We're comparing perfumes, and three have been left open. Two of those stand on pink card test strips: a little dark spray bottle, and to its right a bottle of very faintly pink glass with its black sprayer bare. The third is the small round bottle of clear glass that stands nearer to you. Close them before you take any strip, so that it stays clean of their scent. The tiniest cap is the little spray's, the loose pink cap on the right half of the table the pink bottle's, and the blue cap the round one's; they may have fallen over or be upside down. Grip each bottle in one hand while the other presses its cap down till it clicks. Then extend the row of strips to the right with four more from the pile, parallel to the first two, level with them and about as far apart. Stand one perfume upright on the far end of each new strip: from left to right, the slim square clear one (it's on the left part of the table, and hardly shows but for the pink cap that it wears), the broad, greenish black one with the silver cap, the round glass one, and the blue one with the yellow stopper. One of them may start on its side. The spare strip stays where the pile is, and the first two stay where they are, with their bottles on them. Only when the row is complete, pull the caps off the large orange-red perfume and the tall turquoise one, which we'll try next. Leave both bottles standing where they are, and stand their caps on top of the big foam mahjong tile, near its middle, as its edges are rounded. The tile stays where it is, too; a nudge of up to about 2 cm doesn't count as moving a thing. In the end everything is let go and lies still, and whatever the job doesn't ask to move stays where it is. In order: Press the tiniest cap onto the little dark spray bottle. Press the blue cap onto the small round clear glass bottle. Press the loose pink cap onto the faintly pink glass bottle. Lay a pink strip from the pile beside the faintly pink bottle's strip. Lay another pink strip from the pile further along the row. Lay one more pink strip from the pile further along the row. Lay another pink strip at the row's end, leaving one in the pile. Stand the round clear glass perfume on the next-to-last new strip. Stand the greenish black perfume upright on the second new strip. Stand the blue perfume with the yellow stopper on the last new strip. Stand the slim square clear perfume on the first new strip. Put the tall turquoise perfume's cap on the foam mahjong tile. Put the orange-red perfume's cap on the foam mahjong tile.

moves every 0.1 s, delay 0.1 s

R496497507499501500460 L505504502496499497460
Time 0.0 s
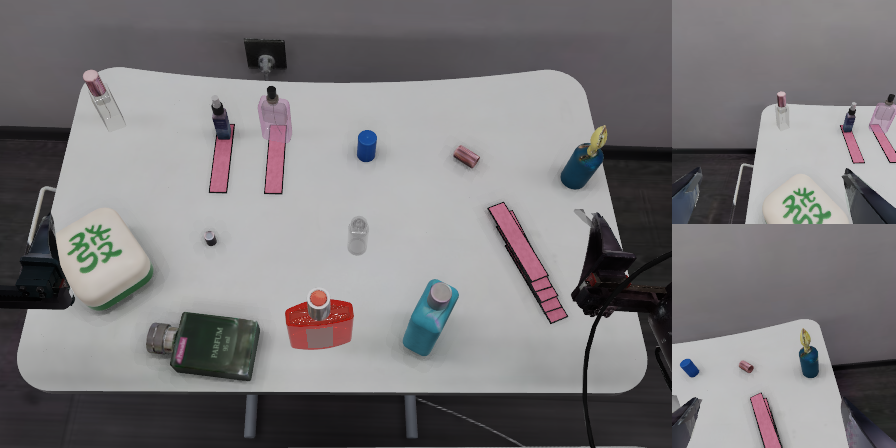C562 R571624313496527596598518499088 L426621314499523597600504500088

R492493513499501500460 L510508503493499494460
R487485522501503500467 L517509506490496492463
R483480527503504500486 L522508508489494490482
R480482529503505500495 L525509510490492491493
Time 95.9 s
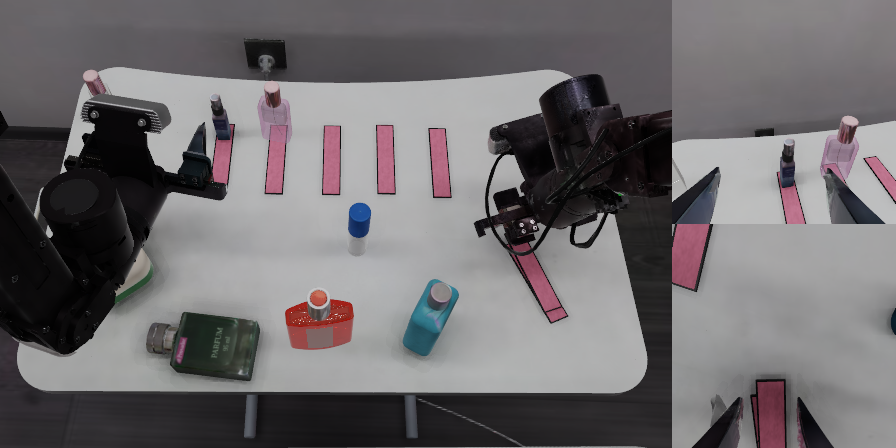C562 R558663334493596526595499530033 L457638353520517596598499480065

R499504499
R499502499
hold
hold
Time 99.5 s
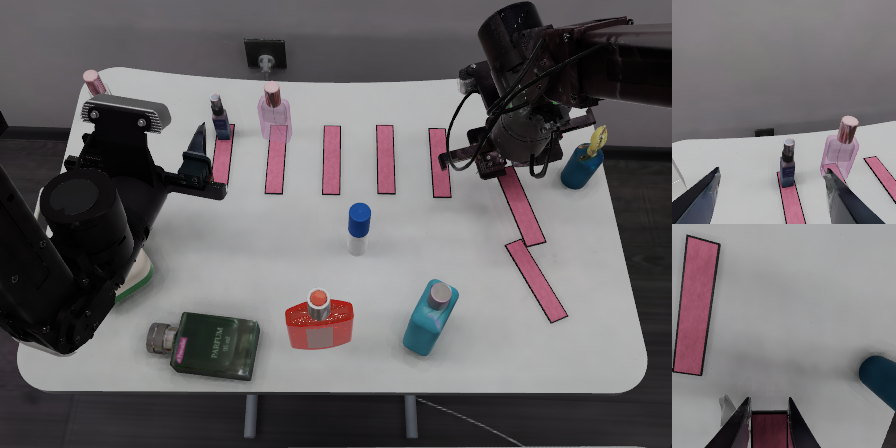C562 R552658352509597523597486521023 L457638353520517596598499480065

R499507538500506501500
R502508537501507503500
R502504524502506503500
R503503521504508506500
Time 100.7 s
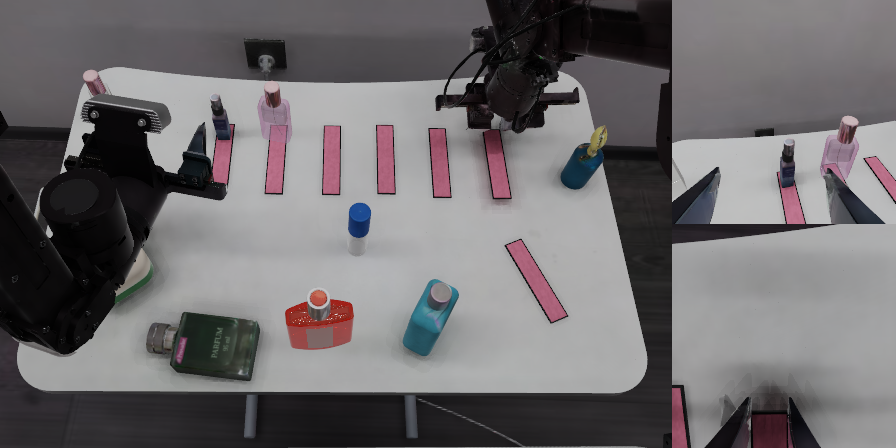C562 R554669372501597523600499500023 L457638353520517596598499480065

R500503507
R500503507503501500500
R500502507503501500500
R500499506
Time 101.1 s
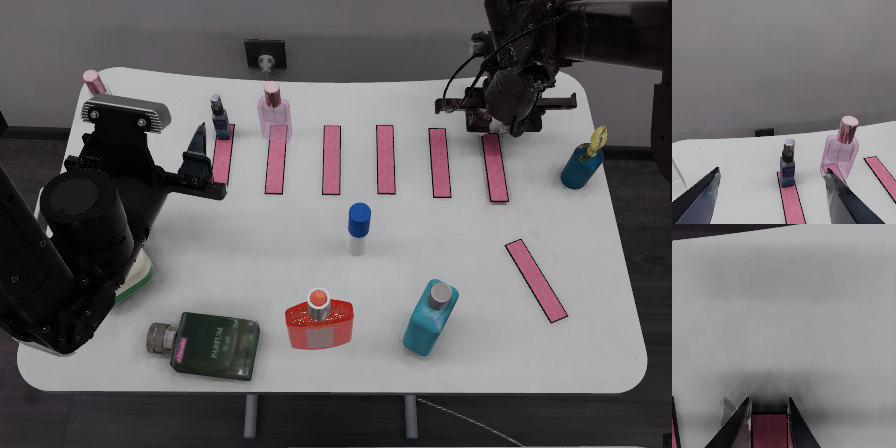C562 R554671372500597523600500499023 L457638353520517596598499480065

R500499506503501500500
R500499506
R500498506
R500498506
R500499505
R500499504
R501499503
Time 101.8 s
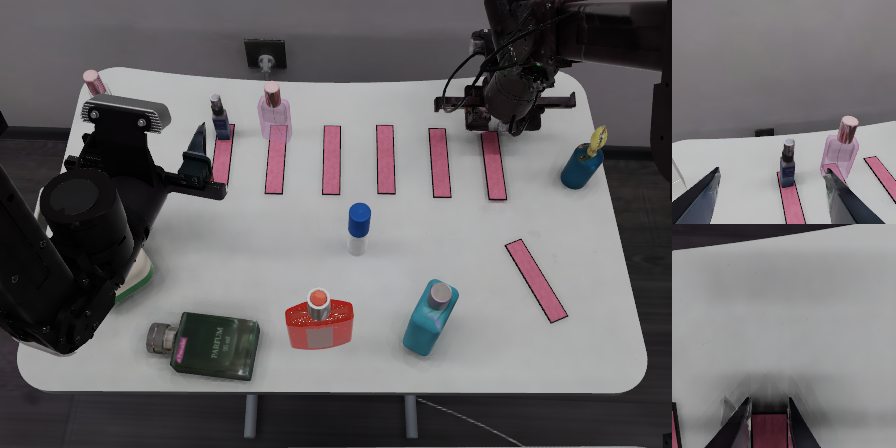C562 R554671373500597525600500499023 L457638353520517596598499480065

R501499502
R501499502
R500499502501500500514
R500499501500500500512
R500499500500500500508
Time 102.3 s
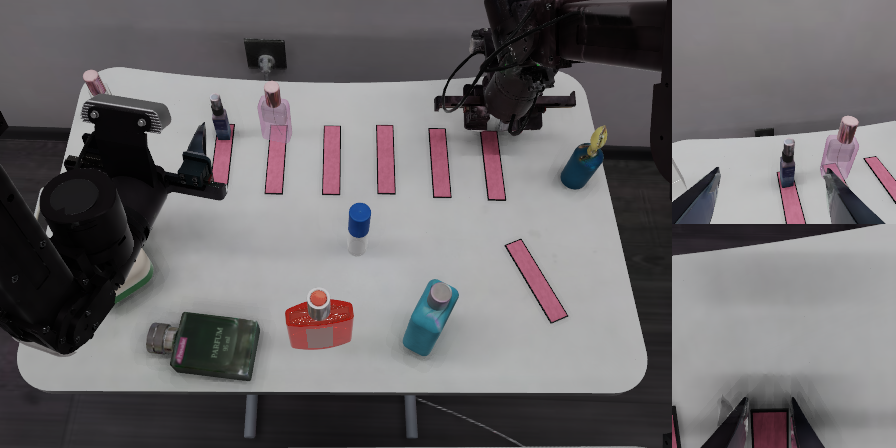C562 R554671374501597526600500498030 L457638353520517596598499480065

hold
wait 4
R500491498
R499483496
R498471494
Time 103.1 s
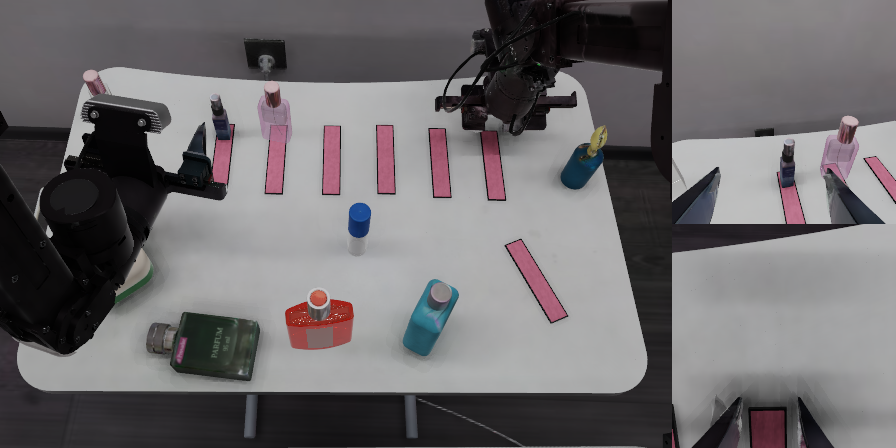C562 R554671373501597524600500498033 L457638353520517596598499480065

R496463494
R492465487501499498515
R488470480501499497515
R486473476501498496509
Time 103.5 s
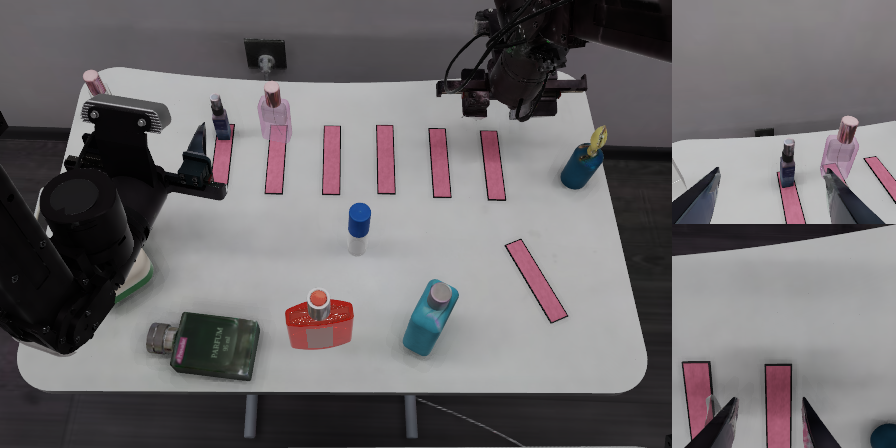C562 R552659369501597525600499499043 L457638353520517596598499480065

R486473477501499495500
R488474477502499495500
R489476474502500495500
R487477474502500496500
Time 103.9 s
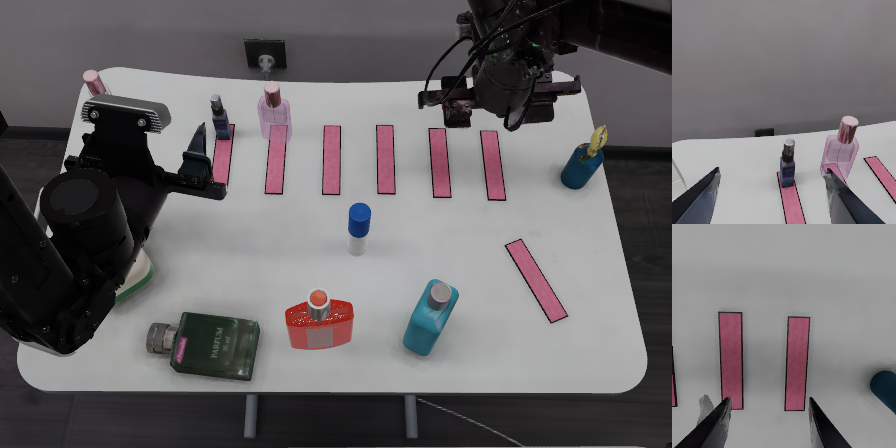C562 R547651361505597525600494502048 L457638353520517596598499480065

R485479475503501496500
R482482475503501497500
R481484475504502497500
R479486475504502498500
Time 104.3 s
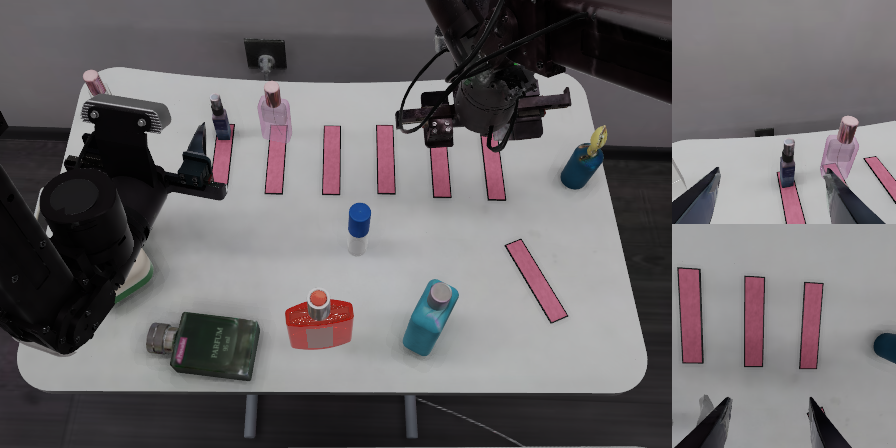C562 R539643349509596528599489503048 L457638353520517596598499480065

R478487476505503499500
R477490477505504500500
R477491478506504501500
R476492478506504502500
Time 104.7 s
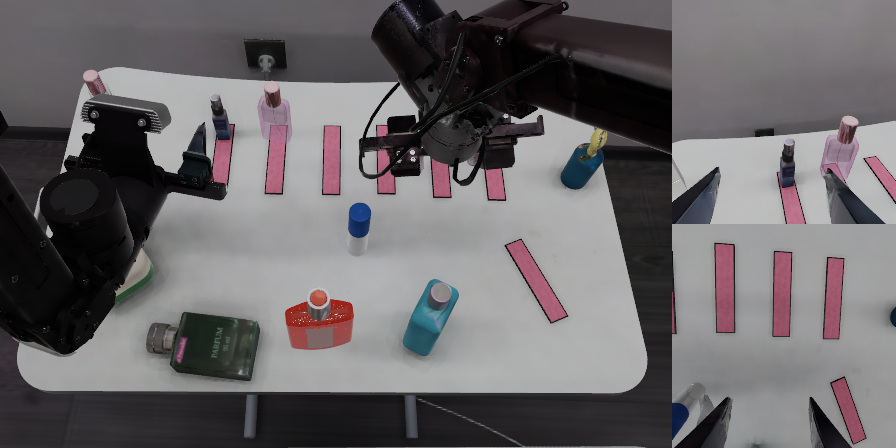C562 R530640338510594532599489501048 L457638353520517596598499480065

R475492479506505503500
R474494479506505504500
R475496479506505504500
R476500479506505504500
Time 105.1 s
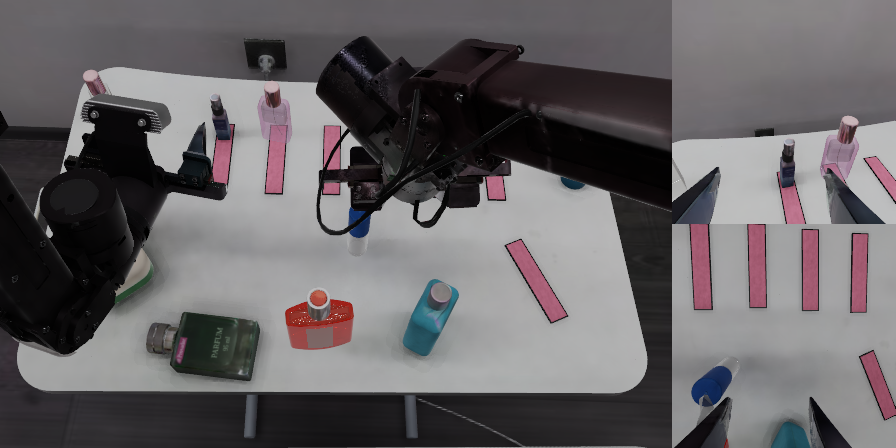C562 R520638328508593536600492498048 L457638353520517596598499480065

R476503479506505505500
R479512483504503505500
R482518489502502505500
R489514497502502503500
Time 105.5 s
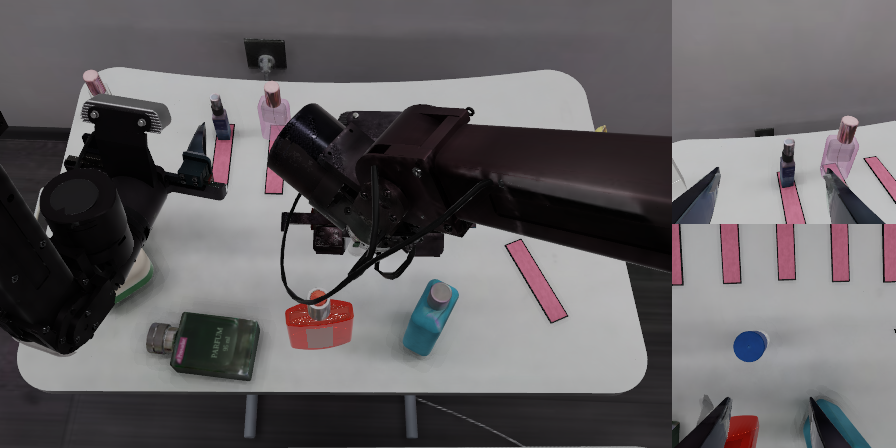C562 R512641320505592539600497495048 L457638353520517596598499480065

R493515500500501502500
R494515502
R495517502499500501500
R496514502
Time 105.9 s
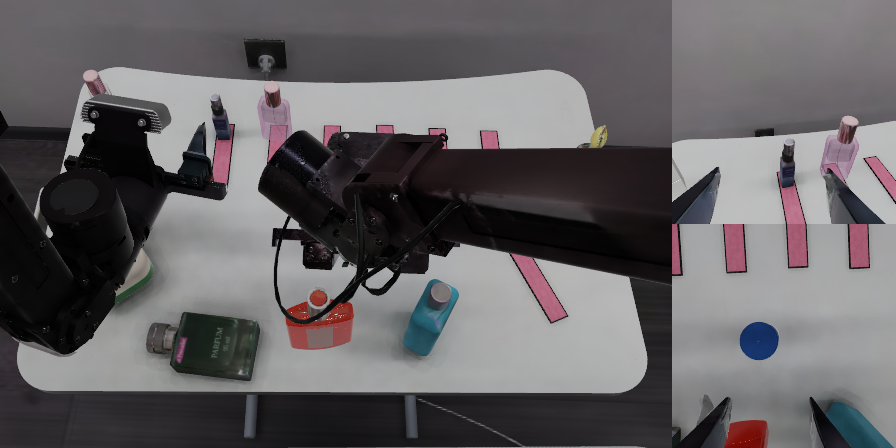C562 R509648318503592538600499494048 L457638353520517596598499480065

R497509502
R499506504
R499505506
R500506507
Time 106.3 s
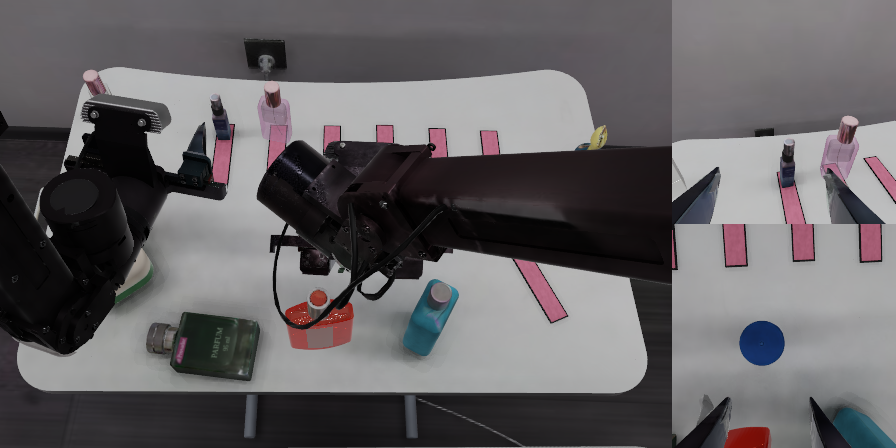C562 R508651319503593538600499494048 L457638353520517596598499480065

R500506508
R499506508500500501500
R499505506
R499502505
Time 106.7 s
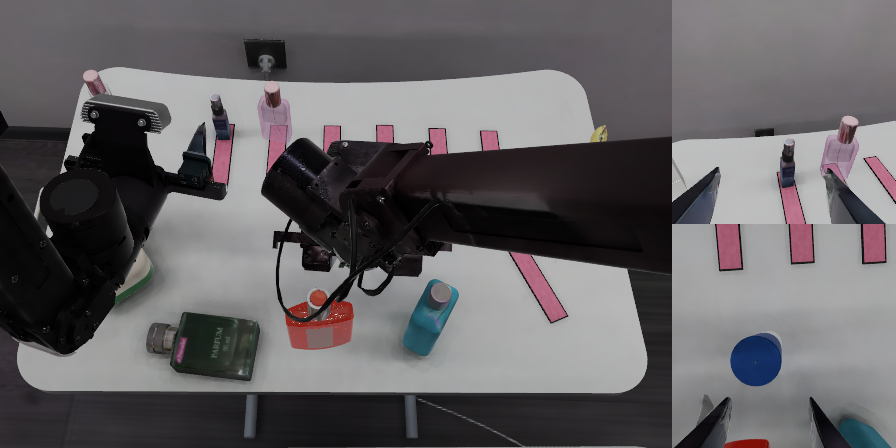C562 R509654321503593537600500493048 L457638353520517596598499480065

R498499504
R499499503
R499499503
R499499503
R499499502
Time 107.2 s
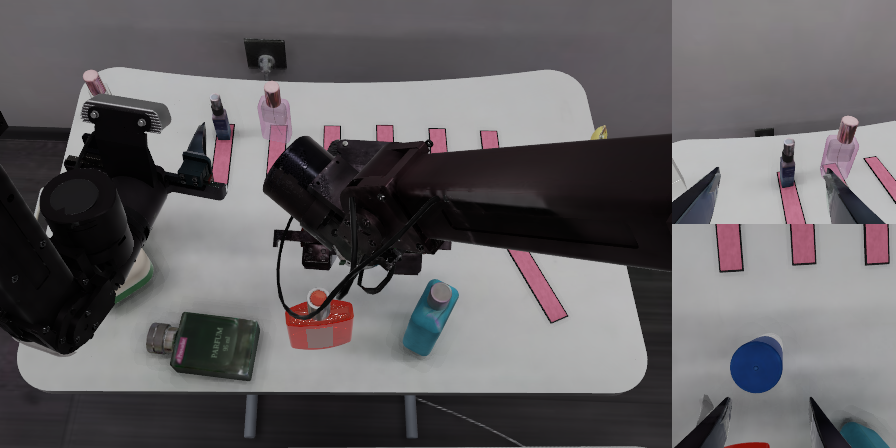C562 R509654321502593537600500493048 L457638353520517596598499480065

hold
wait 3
R500506506
R499512511
R500515513
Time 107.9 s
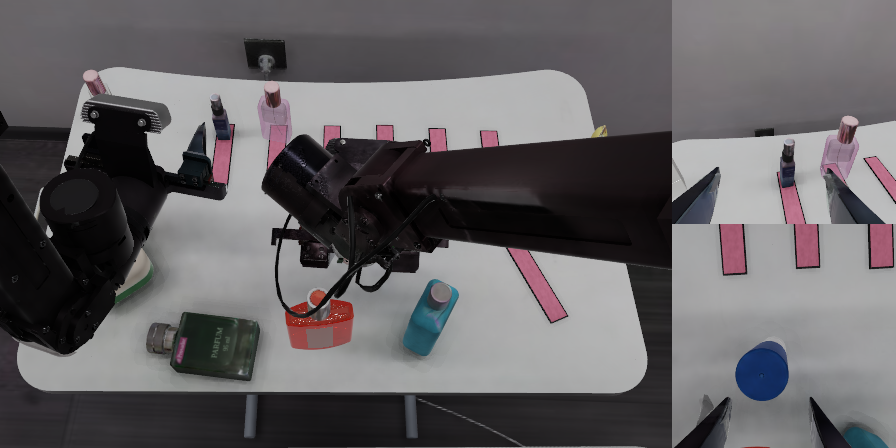C562 R508656322502593537600500493048 L457638353520517596598499480065

R499512512
R498510510
R498505505
R499504504
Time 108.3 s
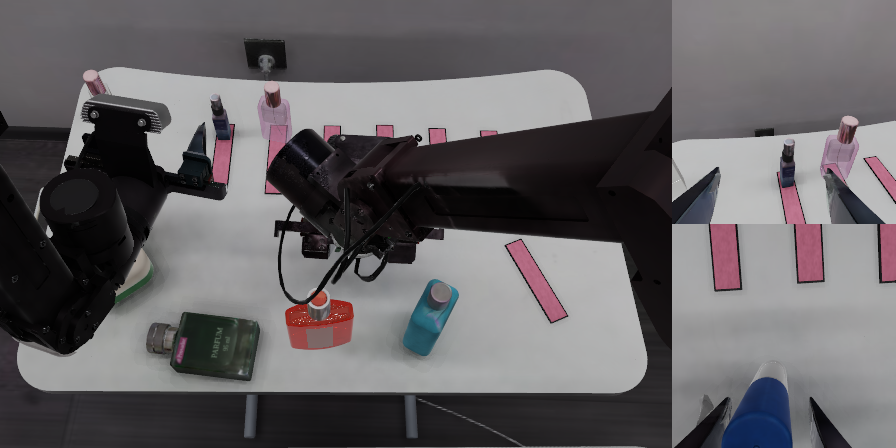C562 R508660327503593538600500493048 L457638353520517596598499480065

R500504504
R500506505
R500505504
R499505504
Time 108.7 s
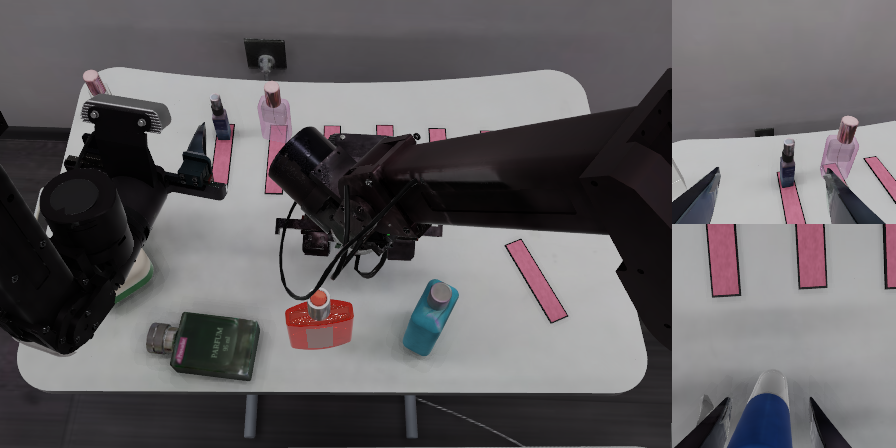C562 R508662329503593538600500493048 L457638353520517596598499480065

R499505504
R499504503
R499502501
hold
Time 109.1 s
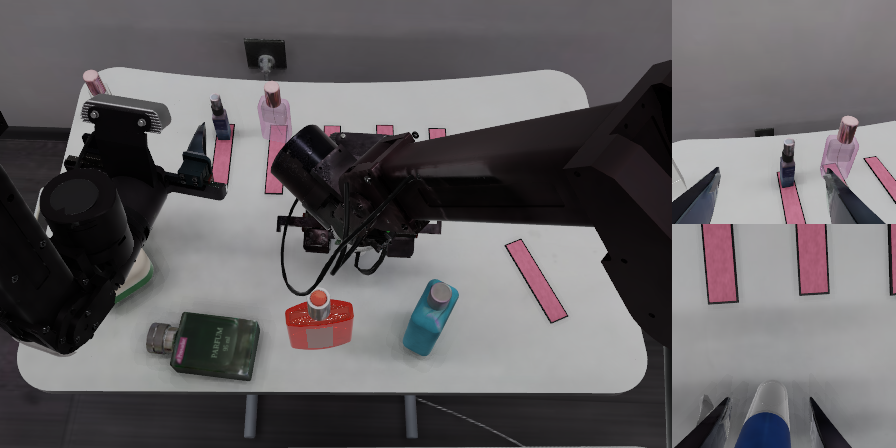C562 R508663330503593538600500493048 L457638353520517596598499480065

R499500500500499500464
R500500499500499500464
R500500499500499501477
R500500499500500501488
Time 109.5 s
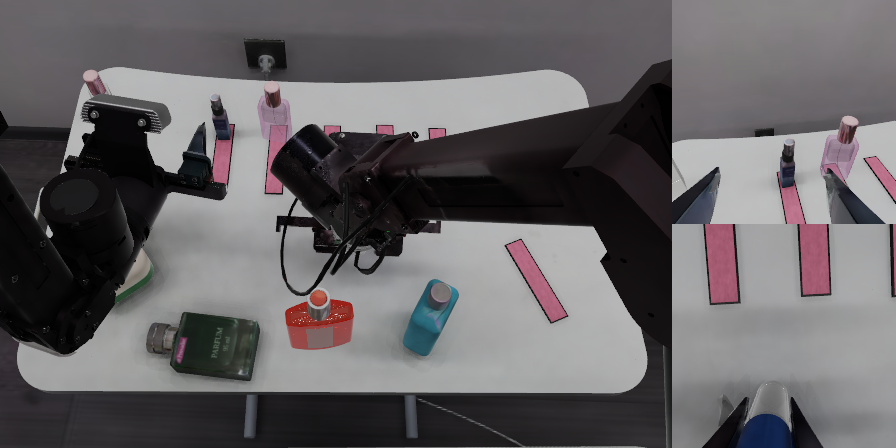C562 R508663330502593538600500493025 L457638353520517596598499480065

R500500499500500500488
R500500499499500500488
hold
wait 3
R500493501 L500501496498504502522
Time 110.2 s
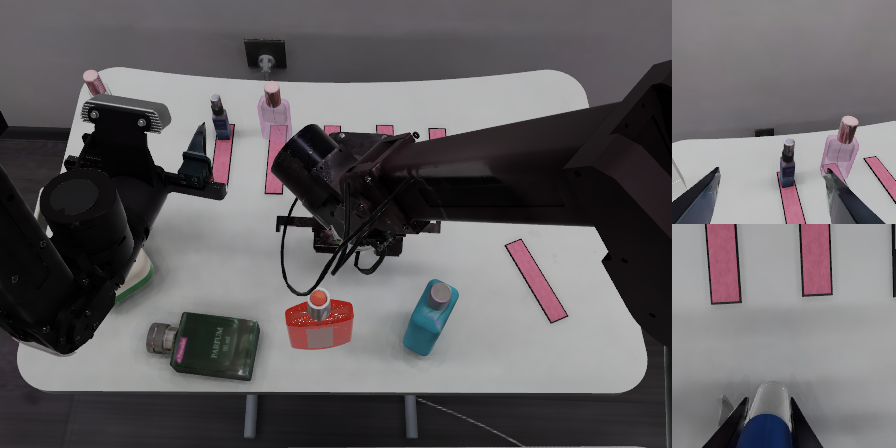C562 R508663330502593538600501494025 L457638353520517596598499480065

R499485502 L500501492496509503522
R503479510 L500503486494515505512
R506476518502502500490 L501506481493518507500
R514483525502504500490 L503509476492520507500
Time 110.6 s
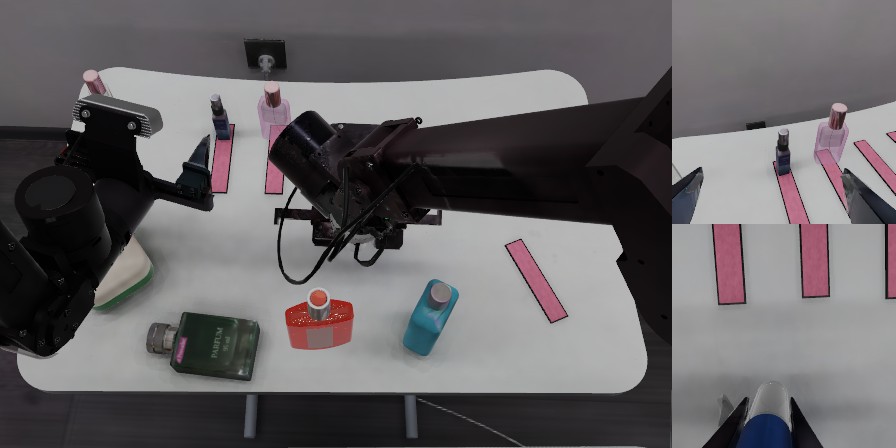C562 R508659331502593536600500494025 L456638350530523593595501469087

R519490528502504500490 L503510473492521507500
R522494530501504500490 L504510470492521507500
R521495531501504499490 L504511468492522507500
R520497530501504499490 L504512465492522507500
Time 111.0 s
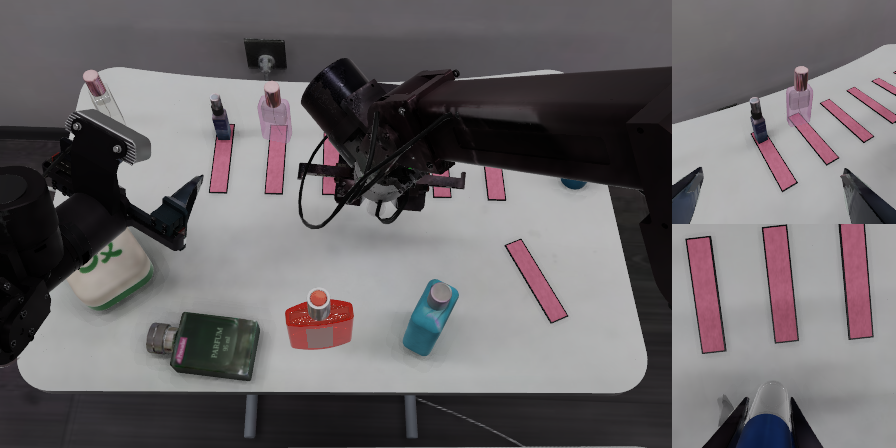C562 R515656342504593536599501487025 L456640340549534580584504446087

R520498529501504499490 L503512463491521507500
R521497529501504499490 L503512463491521509500
R521497530501504499490 L503513464491520510500
R522497529501503499490 L503513465491520511500
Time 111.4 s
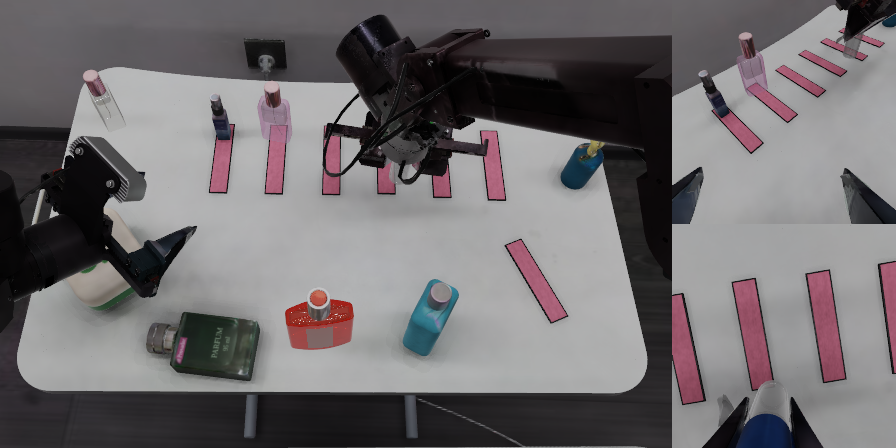C562 R522655352506593536598501481025 L457643328563546562568505427087

R523497528501503499490 L503511466492520511500
R523497528501504499490 L504510467493520511500
R522497529501504500490 L504510466494521510500
R519502526501503500490 L505510468494521509500
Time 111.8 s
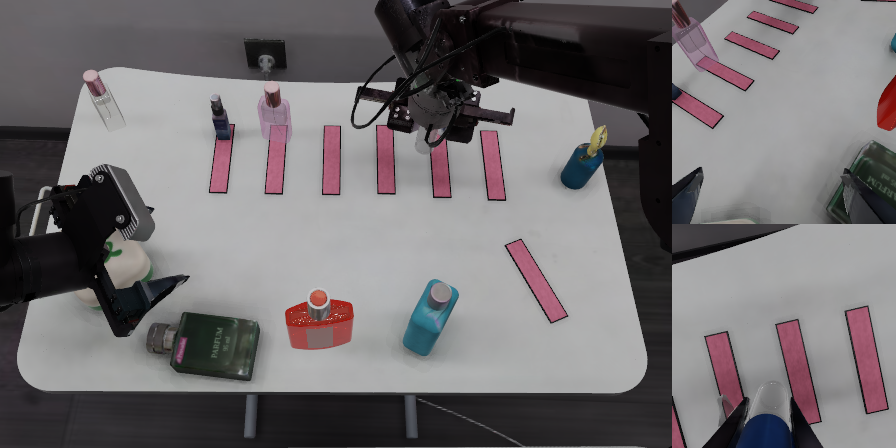C562 R530654362508593536597500477025 L458646319568559545552506415087

R517507522501503499490 L506510469495522508500
R511514513 L506511472495522508500
R503517507 L506512474495522507500
R499510505 L505512475496522506500
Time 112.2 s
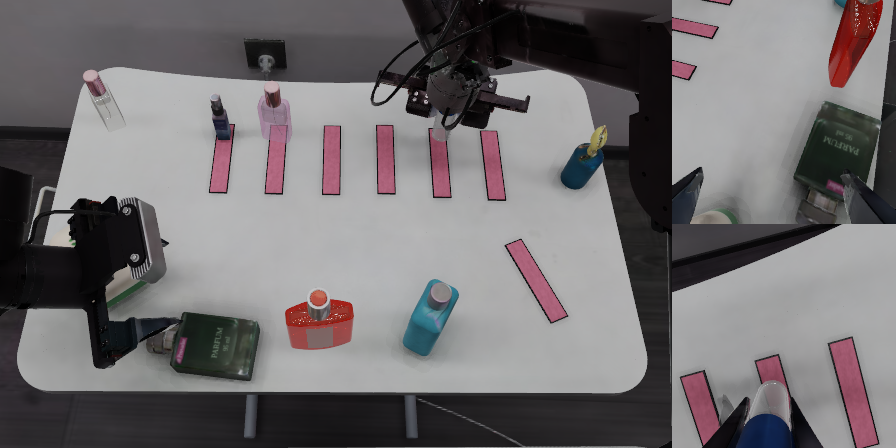C562 R537658369510593535596500472025 L459651308568570521525505403087

R500503504 L504512476496522506500
R500498504 L503507483497515504500
R500498504 L502506485497513503500
R500498503 L502506485497513503500
